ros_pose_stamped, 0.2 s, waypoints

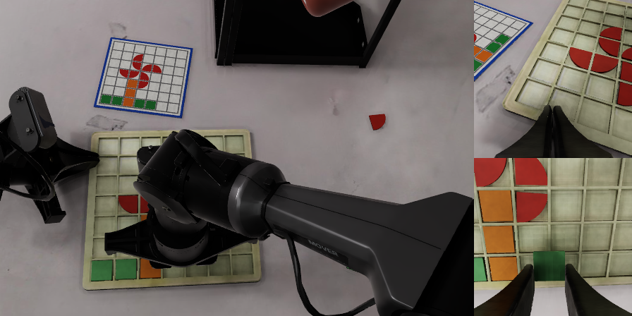R 213 -10 39, 4 -5 -100, 6 -100 5, 24. L 348 119 15, 30 -77 -56, -93 -37 1, 0. Camera 5 -1 702, 45 -10 -89, -3 -99 10
right_pose: {position: {x: 0.2126, y: -0.0096, z: 0.0387}, orientation: {x: 0.999, y: 0.029, z: 0.021, w: 0.026}}
right_gripper: {position: 0.0236}
left_pose: {position: {x: 0.3478, y: 0.1189, z: 0.0151}, orientation: {x: 0.733, y: -0.492, z: 0.387, w: 0.267}}
left_gripper: {position: 0.0000}

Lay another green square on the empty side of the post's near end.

right_pose: {position: {x: 0.2021, y: 0.0003, z: 0.0321}, orientation: {x: 0.999, y: 0.025, z: 0.011, w: 0.038}}
right_gripper: {position: 0.0124}
left_pose: {position: {x: 0.3346, y: 0.1289, z: -0.0097}, orientation: {x: 0.754, y: -0.497, z: 0.347, w: 0.254}}
